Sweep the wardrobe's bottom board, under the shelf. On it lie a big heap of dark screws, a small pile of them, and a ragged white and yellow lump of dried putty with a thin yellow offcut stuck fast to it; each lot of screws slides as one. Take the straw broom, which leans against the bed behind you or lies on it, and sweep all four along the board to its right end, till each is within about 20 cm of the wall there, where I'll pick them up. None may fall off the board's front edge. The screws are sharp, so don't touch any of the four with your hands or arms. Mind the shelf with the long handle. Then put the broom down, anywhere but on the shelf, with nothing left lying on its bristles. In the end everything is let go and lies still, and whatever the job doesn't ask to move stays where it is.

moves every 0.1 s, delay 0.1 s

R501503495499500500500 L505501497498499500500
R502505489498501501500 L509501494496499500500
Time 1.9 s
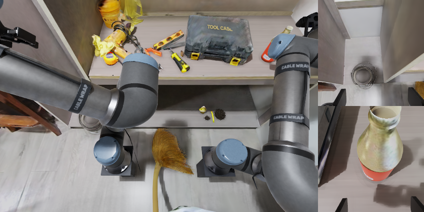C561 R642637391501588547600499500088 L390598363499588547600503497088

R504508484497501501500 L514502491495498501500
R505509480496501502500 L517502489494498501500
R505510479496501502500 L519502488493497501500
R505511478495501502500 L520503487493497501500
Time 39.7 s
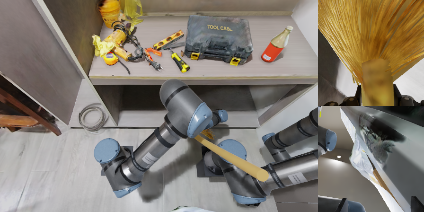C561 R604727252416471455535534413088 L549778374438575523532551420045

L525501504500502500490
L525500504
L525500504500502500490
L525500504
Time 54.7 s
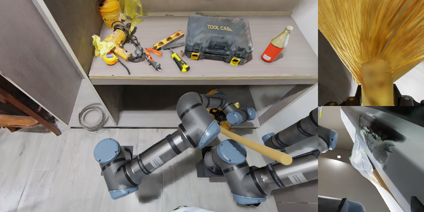C561 R604727252416471455535534413088 L594780385438573530520551416045

L522502506499503501490
L522502507500503501490
L521502506500503501490
L521503507500503500490
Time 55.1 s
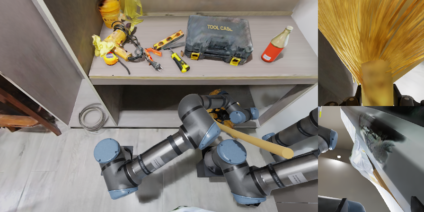C561 R604727252416471455535534413088 L599780387438572531517551416045

L521503508500504500490
L521503509500504500490
L519503508500504500490
L519503509500504500490
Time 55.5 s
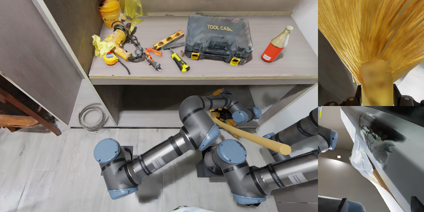C561 R604727252416471455535534413088 L604780389439572533515551415045

L519503509499504500490
L518503509499504500490
L518503509499505500490
L518503509500505501490
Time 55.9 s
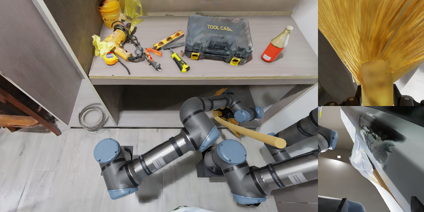C561 R604727252416471455535534413088 L608780391441573535513551415045

L510500506500503501490
L502497502
L493495497500500500490
L487494494500499500490
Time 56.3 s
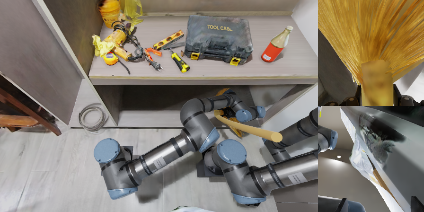C561 R604727252416471455535534413088 L611780393441572536510551415045

L483492491500498500490
L482491491500497500490
L480493490500496500490
L479494489500496500490
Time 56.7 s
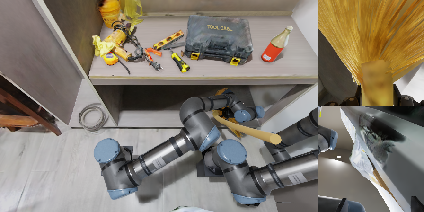C561 R604727252416471455535534413088 L606778391440572535511551415045

L478496489500496500490
L478497488500496500490
L478497488500496499490
L478497488500496499490
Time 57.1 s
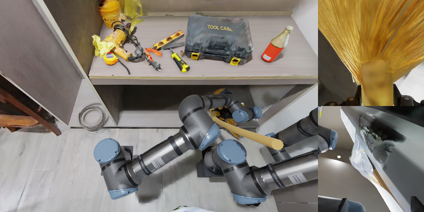C561 R604727252416471455535534413088 L601777388439572533514551415045

L483498491500497499490
L483498491500497500490
L482499491500497500490
L480499490500497500490
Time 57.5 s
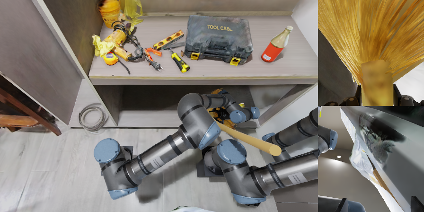C561 R604727252416471455535534413088 L597777386439572532516551415045

L479499490500496500490
L478499489500496500490
L478499489500496500490
L479499490500497500490
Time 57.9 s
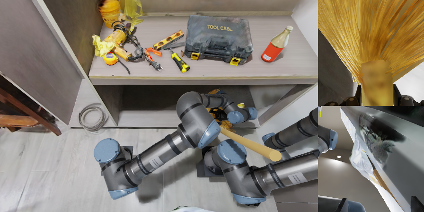C561 R604727252416471455535534413088 L592777384438572530519551416045

L481499491
L482499492500498500490
L484500493500498499490
L485500493
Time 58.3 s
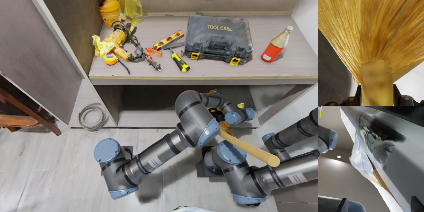C561 R604727252416471455535534413088 L587776382437572529520551416045

L487500494500498499490
L488500495
L489500495500498500490
L490499496
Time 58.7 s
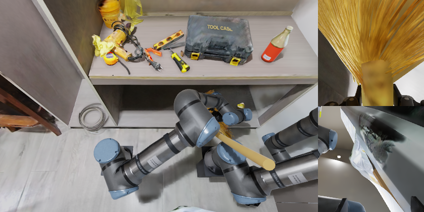C561 R604727252416471455535534413088 L584777380437573528521551417045

L491499496
L492499496
L494500497
L494500497500499500490
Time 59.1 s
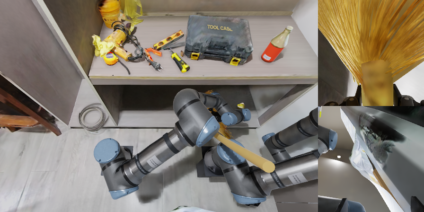C561 R604727252416471455535534413088 L582776379437572527522551417045

L495500498
L495500498
L496500498
L496500498
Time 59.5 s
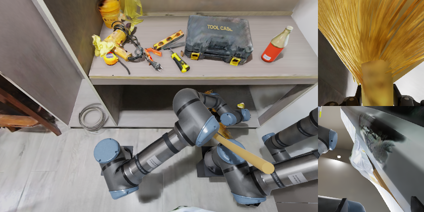C561 R604727252416471455535534413088 L580776379436572527522551417045

L496500498
L496500498500499500490
L496500498
L496499498
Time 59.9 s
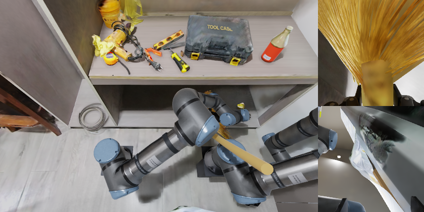C561 R604727252416471455535534413088 L579777379436572527523551417045

L496499498
L496499498
L496500498
L497500498500499499490
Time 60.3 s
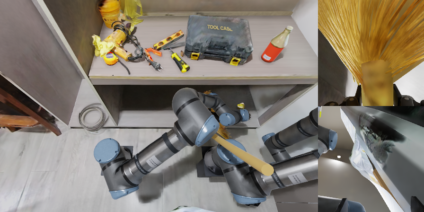C561 R604727252416471455535534413088 L578776378436572527523551417045

L497500499
L498500499
hold
hold
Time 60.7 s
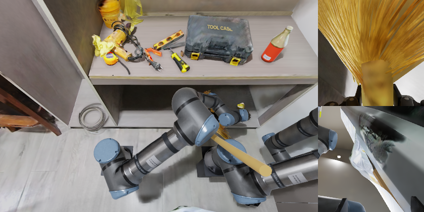C561 R604727252416471455535534413088 L578776378436573526524551417045

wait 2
L495499497
L490499494500499500490
L485498492
L481498490500498500490
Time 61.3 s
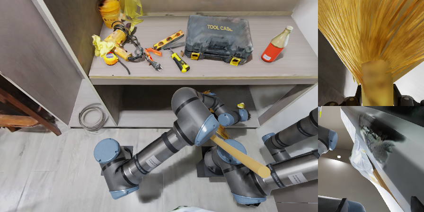C561 R604727252416471455535534413088 L576776377437573526524551417045

L480498489
L480498489501498500490
L479499488
L479499488501498500490
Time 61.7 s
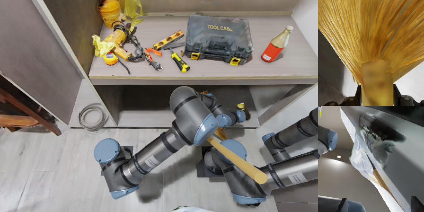C561 R604727252416471455535534413088 L572776375436573525526551418045

L479499488
L478498488500498500490
L478498488
L478498488500498500490
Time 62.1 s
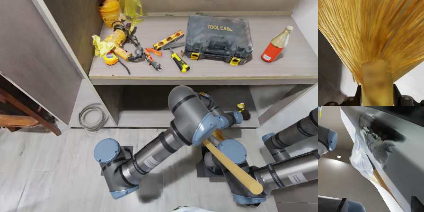C561 R604727252416471455535534413088 L567775372436573525527551418045

L478498488
L481499490
L481499490500498500490
L481499490
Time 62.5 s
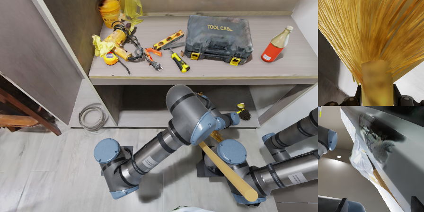C561 R604727252416471455535534413088 L561775369436573524528551419045

L480499489500498500490
L479499488
L479499488500498500490
L478499488
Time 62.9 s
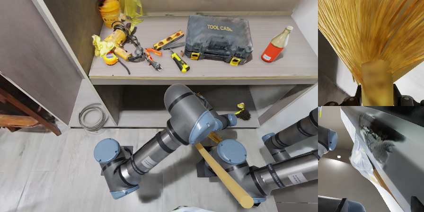C561 R604727252416471455535534413088 L556775366435573523529551419045

L478499488501498501490
L480499489
L481499489501498501490
L481499489
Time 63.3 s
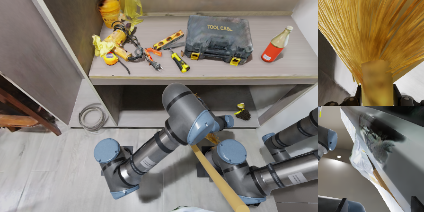C561 R604727252416471455535534413088 L552774363435573522531552420045

L480499488500498500490
L479499488
L478499488
L478499488500498500490
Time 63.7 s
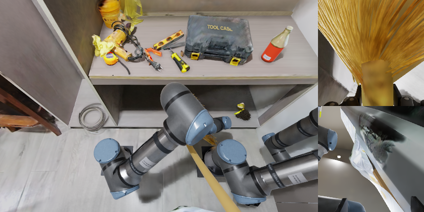C561 R604727252416471455535534413088 L547774361434572521532552421045

L478499488
L481499489
L481500489500498500490
L481500488
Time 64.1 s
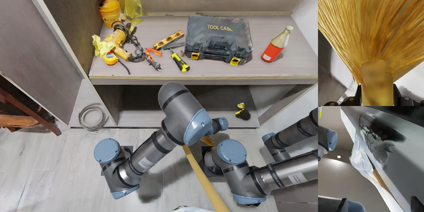C561 R604727252416471455535534413088 L542774357434572520533552421045

L480500488
L479500487500498500490
L479499487
L479499487
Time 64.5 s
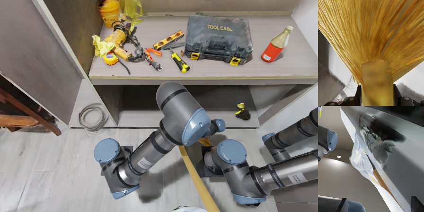C561 R604727252416471455535534413088 L537774354434572519534552422045

L478499487500498500490
L481500489
L481500489
L481500489500498501490
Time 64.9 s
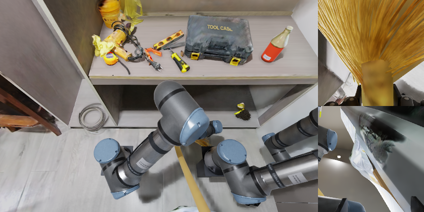C561 R604727252416471455535534413088 L532774351434573518535552422045

L480500488
L479500487
L479500487500498500490
L479500487
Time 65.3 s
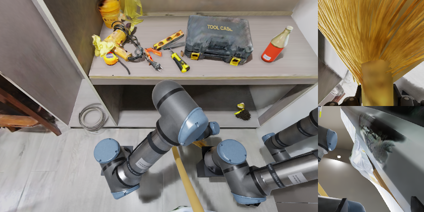C561 R604727252416471455535534413088 L527773349433572517536552423045

L479500487500498500490
L481500488
L481500488
L481500487500498501490
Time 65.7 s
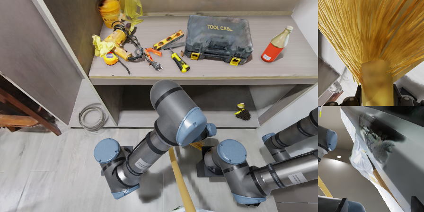C561 R604727252416471455535534413088 L522773345433572516537552423045

L481500487
L480500486
L480500486500498500490
L480500485
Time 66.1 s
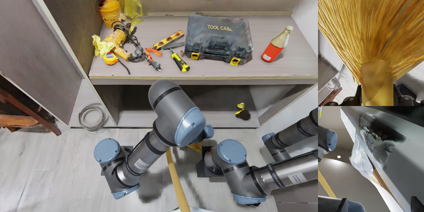C561 R604727252416471455535534413088 L518773342432572515538552424045

L480500485500498500490
L482500487
L483501486
L483501486500498500490
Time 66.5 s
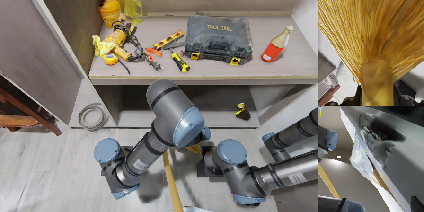C561 R604727252416471455535534413088 L513773339432572514539552424045

L483501484
L483501483
L483500482
L483500482500499500490
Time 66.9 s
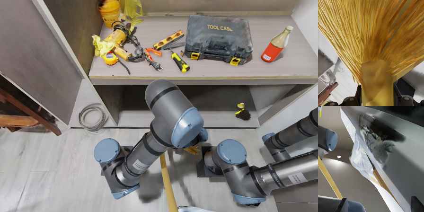C561 R604727252416471455535534413088 L509773335432572513541552425045

L483500482
L485501484
L487501483500499500490
L488501481
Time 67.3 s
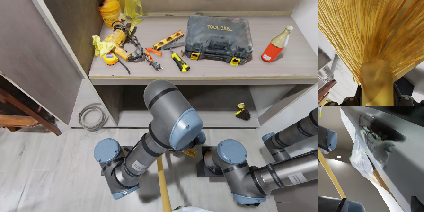C561 R604727252416471455535534413088 L506773331432572513541552425045

L489501480
L489501478500499500490
L489501478
L489501477
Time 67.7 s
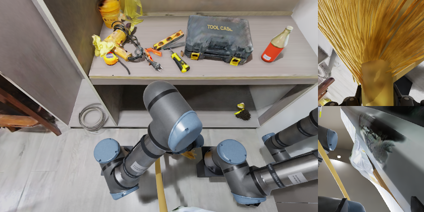C561 R604727252416471455535534413088 L503774326432572512542552426045

L489501477
L490501480500499500490
L492501480
L493502479
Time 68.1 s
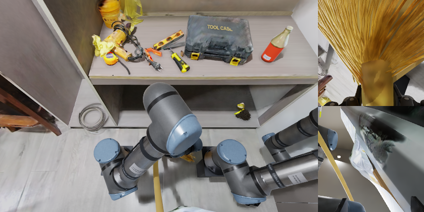C561 R604727252416471455535534413088 L500774321432572512543552426045

L494502478
L494502477
L494502476500499499490
L495502476
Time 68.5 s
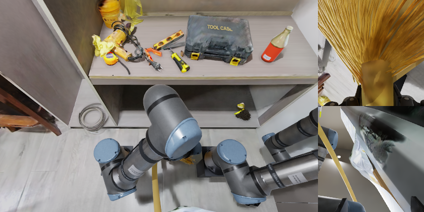C561 R604727252416471455535534413088 L499774316432572511543552427045

L495502475
L496502479
L496502479
L497503478
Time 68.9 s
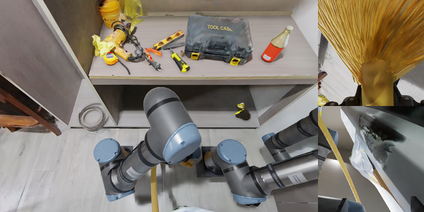C561 R604727252416471455535534413088 L498775311433573511544552427045

L497504477499500500490
L498505476
L497505475498499500490
L497505475
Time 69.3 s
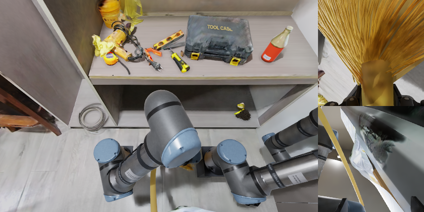C561 R604727252416471455535534413088 L497775305433574510545551427045

L497505475
L497505480
L498507481499499499490
L498510482
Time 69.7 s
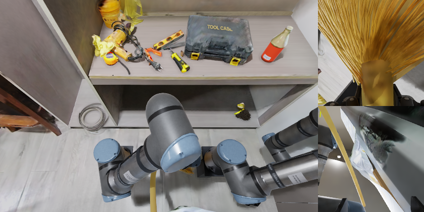C561 R604727252416471455535534413088 L497776300433574509546550427045

L499513481498498499490
L500515480498498499490
L500516480497498499490
L501516480497498499490
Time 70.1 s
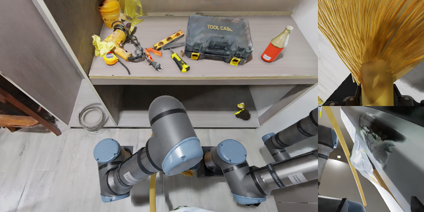C561 R604727252416471455535534413088 L497779295434575507548549427045

L501513484
L501515489
L501518493498499499490
L502521497
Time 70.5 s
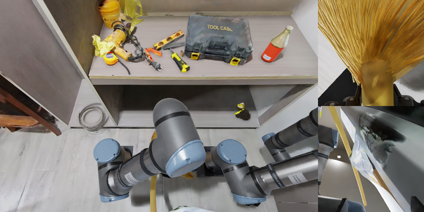C561 R604727252416471455535534413088 L497783292435576505549547427045

L502523499499498499490
L503525500
L502522500499498500490
L502522502
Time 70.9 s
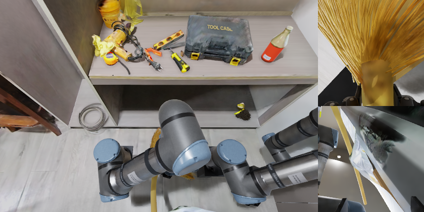C561 R604727252416471455535534413088 L498787291435576503550546427045

L502522504
L502522507
L502522508
L501521508500500500490
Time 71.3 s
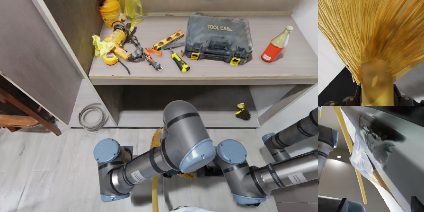C561 R604727252416471455535534413088 L499793292435576502551545427045

L501519508
L500518508501500500490
L500516508
L500515508
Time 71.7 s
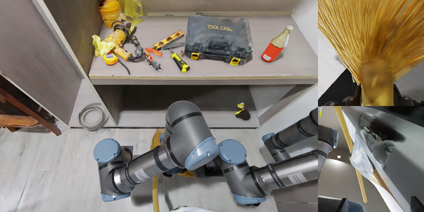C561 R604727252416471455535534413088 L499797294436576502552546428045

L500514508
L500512507501500500490
L500511506
L500510506
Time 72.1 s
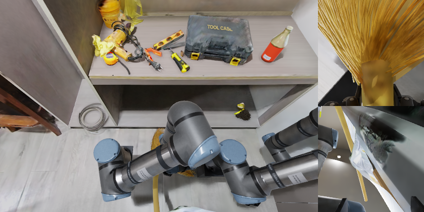C561 R604727252416471455535534413088 L499800296436577503552546428045

L500509505
L500508505
L500508505
L500507504
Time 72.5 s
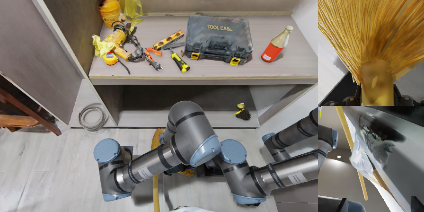C561 R604727252416471455535534413088 L500802297436577503552546428045

L499506504501500500490
L499506503
L499505503
L499505503
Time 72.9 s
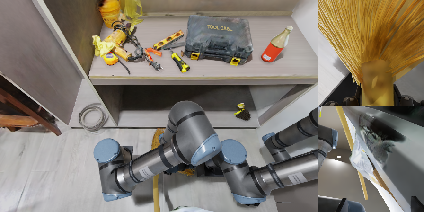C561 R604727252416471455535534413088 L500803298436577503552547429045

L499504503
L499504503
L499504503
L499504502
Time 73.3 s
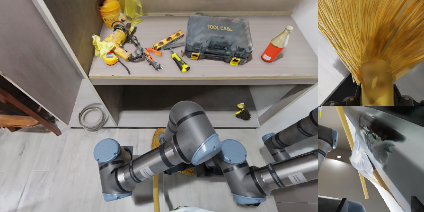C561 R604727252416471455535534413088 L500804299436577503553547429045

L500504502
L500504502
L500505503
L499505503501501501490
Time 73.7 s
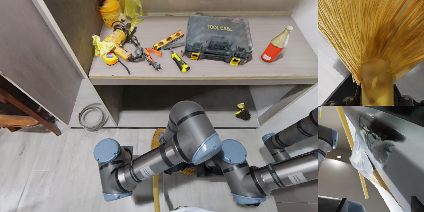C561 R604727252416471455535534413088 L500805299436577503553547429045

L499504503
L499503502
L499502501
L499502500
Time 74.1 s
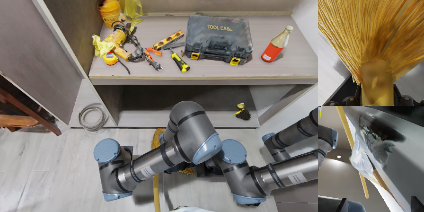C561 R604727252416471455535534413088 L500806300436577504552547429045

hold
hold
hold
hold
hold
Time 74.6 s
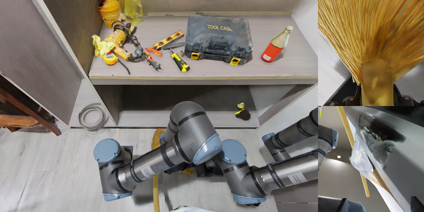C561 R604727252416471455535534413088 L500806300436576505552548429045

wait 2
L499499500500500500540
L500499500500500500540
L500499500500500500540
L500499500500500500540
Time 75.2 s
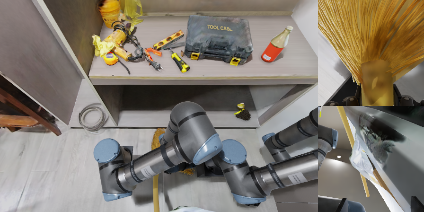C561 R604727252416471455535534413088 L500806300436576505552548429045

L500499500500500500540
L501500500500500500528
L501500500500500500513
hold
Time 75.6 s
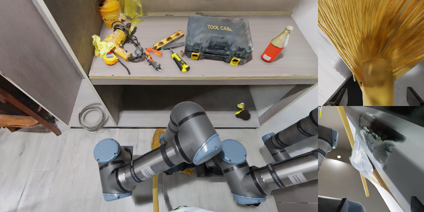C561 R604727252416471455535534413088 L499806300435576505551548429085

hold
hold
hold
hold
